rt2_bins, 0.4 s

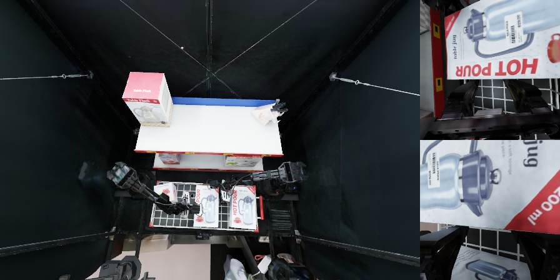R -110 -84 130, -45 38 -81, 87 -2 -49, 55. L -123 76 135, 28 -52 -81, -94 2 -34, 55. Camera -216 -6 1286, 41 -1 -91, 2 -100 2

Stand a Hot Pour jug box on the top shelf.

0 129 129 166 145 128 118 0 129 127 165 111 127 124 0
